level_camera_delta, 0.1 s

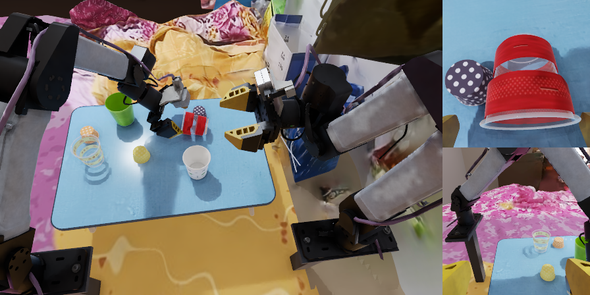R 36 400 320, -99 1 -12, -12 2 99, 73. L -83 617 487, 72 69 -5, -8 0 -100, 94. Camera 662, 5 84 53, 100 -6 0

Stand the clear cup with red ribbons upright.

R500500500500500500499 L505516493498500501501
